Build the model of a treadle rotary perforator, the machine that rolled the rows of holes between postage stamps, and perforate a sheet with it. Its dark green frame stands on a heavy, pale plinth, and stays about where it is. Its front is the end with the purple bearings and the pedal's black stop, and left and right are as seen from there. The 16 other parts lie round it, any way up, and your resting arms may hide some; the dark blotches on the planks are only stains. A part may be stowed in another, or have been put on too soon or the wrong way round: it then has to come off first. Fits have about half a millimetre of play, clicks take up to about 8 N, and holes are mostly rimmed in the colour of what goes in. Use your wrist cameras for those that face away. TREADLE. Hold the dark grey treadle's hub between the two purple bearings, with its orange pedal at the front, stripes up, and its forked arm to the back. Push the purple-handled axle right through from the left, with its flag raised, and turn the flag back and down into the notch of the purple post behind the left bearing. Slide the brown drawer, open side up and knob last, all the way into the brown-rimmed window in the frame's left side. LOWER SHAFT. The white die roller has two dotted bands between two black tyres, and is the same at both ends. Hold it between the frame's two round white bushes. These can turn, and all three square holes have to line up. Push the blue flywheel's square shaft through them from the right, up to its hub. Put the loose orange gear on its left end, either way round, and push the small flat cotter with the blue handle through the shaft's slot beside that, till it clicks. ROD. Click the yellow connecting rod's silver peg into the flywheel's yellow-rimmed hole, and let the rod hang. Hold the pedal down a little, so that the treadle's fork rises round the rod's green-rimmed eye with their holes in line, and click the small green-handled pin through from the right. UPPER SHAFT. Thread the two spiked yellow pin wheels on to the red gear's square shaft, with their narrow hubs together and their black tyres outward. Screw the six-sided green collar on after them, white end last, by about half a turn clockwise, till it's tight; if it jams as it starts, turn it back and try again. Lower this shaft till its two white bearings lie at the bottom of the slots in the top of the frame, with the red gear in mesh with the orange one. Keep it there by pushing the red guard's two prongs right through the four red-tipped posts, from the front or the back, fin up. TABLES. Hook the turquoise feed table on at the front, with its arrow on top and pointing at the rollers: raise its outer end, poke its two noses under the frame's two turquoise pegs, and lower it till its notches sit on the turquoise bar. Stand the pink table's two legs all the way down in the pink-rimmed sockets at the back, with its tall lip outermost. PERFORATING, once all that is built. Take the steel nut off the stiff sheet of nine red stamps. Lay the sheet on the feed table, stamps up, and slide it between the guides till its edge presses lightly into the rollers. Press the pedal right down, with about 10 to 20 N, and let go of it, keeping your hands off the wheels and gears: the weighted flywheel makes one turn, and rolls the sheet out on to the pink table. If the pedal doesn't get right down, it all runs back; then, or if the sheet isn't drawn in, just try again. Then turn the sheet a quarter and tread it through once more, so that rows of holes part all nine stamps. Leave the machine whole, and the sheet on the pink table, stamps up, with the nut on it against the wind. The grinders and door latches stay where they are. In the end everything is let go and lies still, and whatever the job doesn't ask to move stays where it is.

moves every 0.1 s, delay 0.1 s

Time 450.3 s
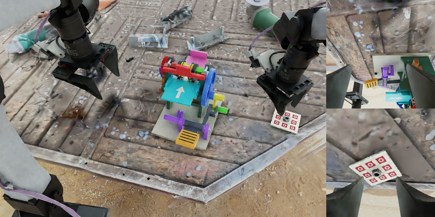C551 R577637348500600505585498553049 L453608356498600500538501592085

R501519488494500500500
R502518488494499500500
R502517488493499500500
R502517488493498500500
R502516488493498500500
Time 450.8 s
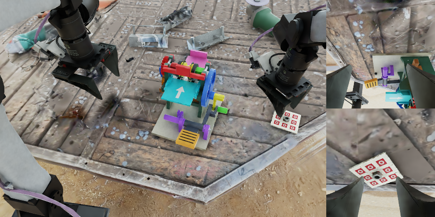C551 R577638348500600505586497552049 L453608356498600500538501592085

R502516488493499499500
R502516488494499499500
R502513491495499500500
R501507495
R501502500
hold
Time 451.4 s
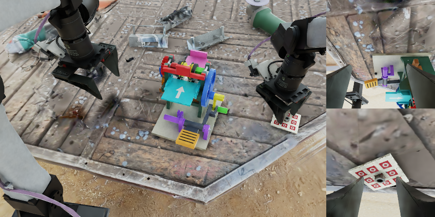C551 R577642345500600500585500553049 L453608356498600500538501592085

hold
hold
hold
R500500500500500500460
R500500500500500500460
R500500500500500500468
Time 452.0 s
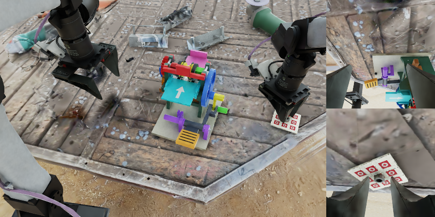C551 R578642345500600500585500553024 L453608356498600500538501592085

R500500500500500500486
R500500500500500500486
R500500500500500500486
R499486506503500500490
R499473512507500500490
R499465512507503500490
R499458513508506501490
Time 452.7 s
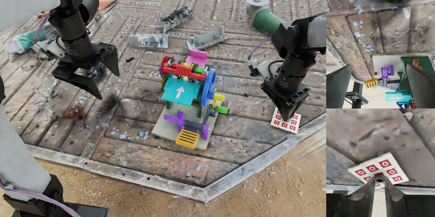C551 R578641345500600499585500553015 L453608356498600500538501592085

R500465511506516501490
R502474510504525500490
R503481510504534501490
R504486510504540501490
R504489511503544501490
